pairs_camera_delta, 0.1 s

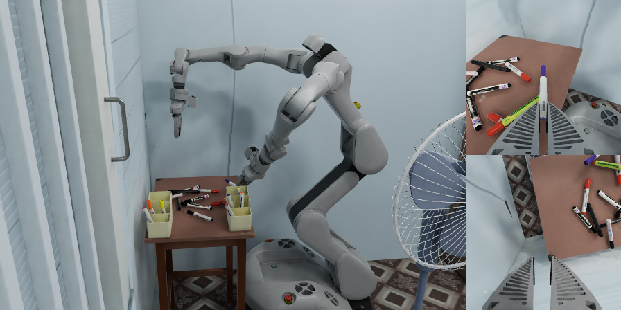R -281 -103 2156, -8 95 29, -10 29 -95, 32. L 32 143 1945, -41 53 74, 85 -7 52, 13. Camera 870, 0 -94 -34

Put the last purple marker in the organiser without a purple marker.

R: position x=+0 y=+0 z=+0 rotation rx=-0.1 ry=+0.0 rz=+0.1 grip=-1 | L: position x=-36 y=-14 z=-26 rotation rx=-2.6 ry=+2.0 rz=+6.3 grip=-13
